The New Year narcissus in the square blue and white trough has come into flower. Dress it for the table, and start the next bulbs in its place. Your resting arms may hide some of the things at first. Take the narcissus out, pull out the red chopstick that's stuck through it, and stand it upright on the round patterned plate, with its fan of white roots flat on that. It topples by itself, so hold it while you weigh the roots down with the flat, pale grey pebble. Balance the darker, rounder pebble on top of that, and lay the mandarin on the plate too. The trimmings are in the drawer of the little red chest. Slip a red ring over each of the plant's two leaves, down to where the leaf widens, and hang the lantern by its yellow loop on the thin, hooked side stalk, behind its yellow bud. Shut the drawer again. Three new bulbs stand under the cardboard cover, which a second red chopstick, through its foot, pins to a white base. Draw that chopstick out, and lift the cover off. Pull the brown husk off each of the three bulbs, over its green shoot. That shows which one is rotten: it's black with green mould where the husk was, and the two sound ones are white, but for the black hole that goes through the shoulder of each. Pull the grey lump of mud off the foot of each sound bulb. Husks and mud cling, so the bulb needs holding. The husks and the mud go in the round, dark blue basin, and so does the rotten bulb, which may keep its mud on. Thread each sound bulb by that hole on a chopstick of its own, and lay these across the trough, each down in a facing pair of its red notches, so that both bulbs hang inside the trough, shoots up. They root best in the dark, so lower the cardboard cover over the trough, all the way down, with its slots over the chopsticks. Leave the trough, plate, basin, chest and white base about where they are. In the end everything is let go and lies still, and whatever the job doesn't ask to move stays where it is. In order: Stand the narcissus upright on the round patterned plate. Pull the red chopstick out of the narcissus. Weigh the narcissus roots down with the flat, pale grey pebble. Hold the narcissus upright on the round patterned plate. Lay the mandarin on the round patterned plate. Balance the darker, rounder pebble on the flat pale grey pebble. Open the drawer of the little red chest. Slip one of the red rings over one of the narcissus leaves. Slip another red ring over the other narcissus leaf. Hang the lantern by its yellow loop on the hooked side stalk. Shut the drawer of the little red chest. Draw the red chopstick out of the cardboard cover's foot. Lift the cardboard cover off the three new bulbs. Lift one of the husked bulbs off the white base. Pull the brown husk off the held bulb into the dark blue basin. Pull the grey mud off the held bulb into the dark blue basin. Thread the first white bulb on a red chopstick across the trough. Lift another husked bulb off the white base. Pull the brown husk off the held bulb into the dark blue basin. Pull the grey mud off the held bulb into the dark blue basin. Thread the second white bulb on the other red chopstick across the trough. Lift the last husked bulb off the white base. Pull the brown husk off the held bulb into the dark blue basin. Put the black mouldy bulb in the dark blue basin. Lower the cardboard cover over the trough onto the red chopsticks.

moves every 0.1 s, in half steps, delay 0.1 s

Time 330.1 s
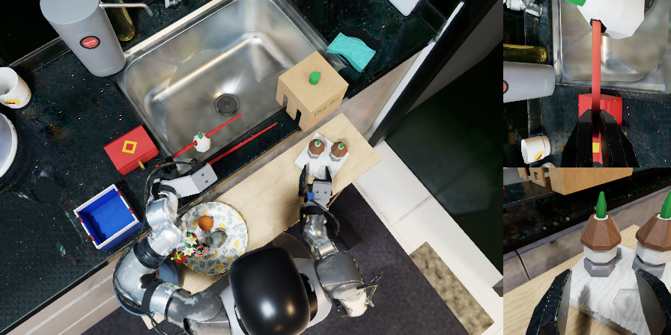C572 R545774342508507599600500492052e560757254 L454730333496555583534579449005e438729265

L493488495
L503496499
L504498499
L504498499
L504498499
